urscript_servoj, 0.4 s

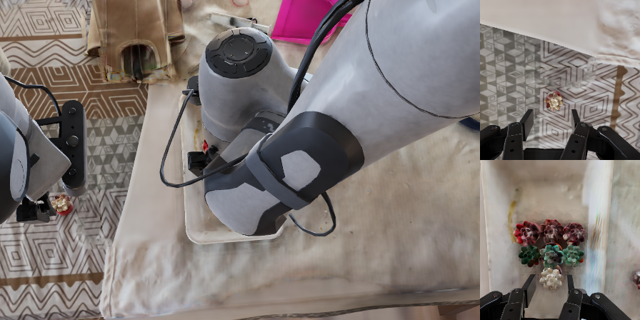R joints 16 13 19 -150 -12 162 44, 342 -41 32, 0 0 -100, 3 -100 1, 45. L joints 30 -8 -44 -168 -17 162 89, 325 243 62, -1 0 -100, -100 -3 1, 54. Camera 17 -6 849, 40 -5 -92, -8 -100 2
servoj([0.2784, 0.2215, 0.3249, -2.6218, -0.2149, 2.8214, 0.7634]) # right
rq_move(126) # right
servoj([0.5154, -0.1343, -0.7723, -2.9358, -0.2977, 2.8235, 1.5543]) # left
rq_move(99) # left

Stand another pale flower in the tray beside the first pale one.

servoj([0.2369, 0.0395, 0.3946, -2.7079, -0.0336, 2.7431, 0.6254]) # right
rq_move(127) # right
